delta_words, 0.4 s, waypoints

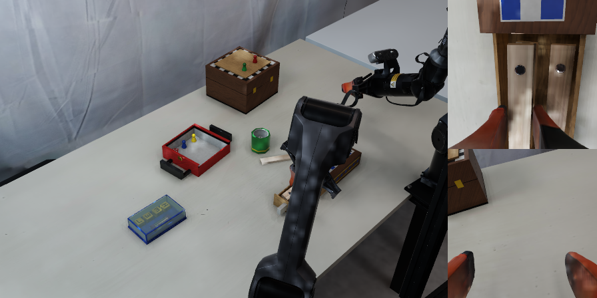R 359 764 1215, -56 45 69, 82 20 53, 71. L 173 832 891, -24 94 23, 67 34 -66, 18. Camera 870, 0 63 78, 100 0 0

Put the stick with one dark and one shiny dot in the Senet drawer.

R right 0 tipaway 0 open 1 L right 0 open 15
